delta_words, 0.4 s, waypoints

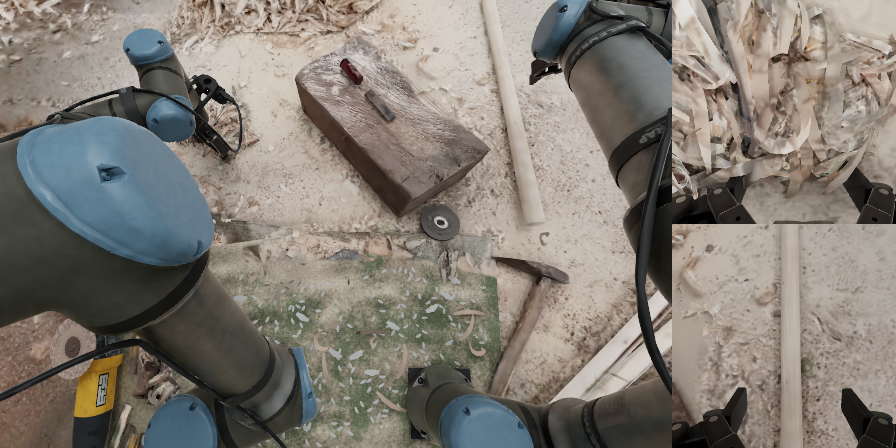R 482 565 497, 0 97 25, 100 0 -1, 88. L -336 730 422, 1 100 -7, 80 -5 -60, 88. Camera 752, 0 96 28, 100 0 0

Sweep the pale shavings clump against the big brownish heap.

R right 0 L right 18 down 3 away 100 tipaway 1 tipright 2
